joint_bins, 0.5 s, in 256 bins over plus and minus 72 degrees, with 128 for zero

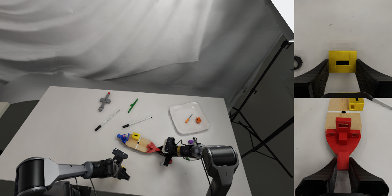R joints 8 111 -34 -83 -46 23, 277 -103 28, 20 74 -64, 97 -26 0, 18. L joints -61 88 -32 18 30 -53, 148 108 37, 24 -7 -97, -39 -92 -3, 44. Camera -70 -37 919, 64 3 -77, 9 -100 3

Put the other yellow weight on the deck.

128 128 128 128 128 128 11 141 141 102 124 139 139 82
